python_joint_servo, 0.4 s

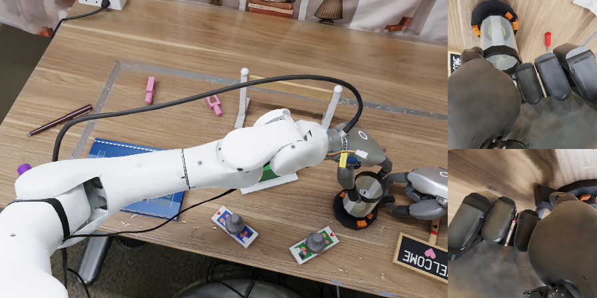R joints -43 -57 -35 -73 -22 40 8, 492 -205 25, -9 50 -86, -97 -24 -5, 13, tips -39 -153 232, -38 -173 231, -11 -138 135, 9 -142 131, 21 -151 119. L joints 10 33 72 -108 37 13 -34, 468 -132 115, -11 -13 -99, 87 -50 -3, 61, tips -61 138 231, -63 214 230, -18 148 133, 0 151 127, 13 162 117. Camera 28 57 903, 51 11 -86, 20 -98 0
right.servo_j([-0.751, -0.989, -0.611, -1.282, -0.383, 0.698, 0.139])
right.gripper.move(0.013)
right.move_thumb(-0.039, -0.153, 0.232)
right.move_index(-0.038, -0.173, 0.231)
right.move_middle(-0.011, -0.138, 0.135)
right.move_ring(0.009, -0.142, 0.131)
right.move_little(0.021, -0.151, 0.119)
left.servo_j([0.182, 0.581, 1.260, -1.893, 0.645, 0.228, -0.598])
left.gripper.move(0.061)
left.move_thumb(-0.061, 0.138, 0.231)
left.move_index(-0.063, 0.214, 0.230)
left.move_middle(-0.018, 0.148, 0.133)
left.move_ring(0.000, 0.151, 0.127)
left.move_little(0.013, 0.162, 0.117)

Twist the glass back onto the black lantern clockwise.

right.servo_j([-0.751, -0.990, -0.611, -1.281, -0.384, 0.696, 0.139])
right.gripper.move(0.000)
left.servo_j([0.190, 0.575, 1.269, -1.870, 0.651, 0.219, -0.579])
left.gripper.move(0.018)
left.move_thumb(-0.061, 0.137, 0.231)
left.move_index(-0.063, 0.213, 0.230)
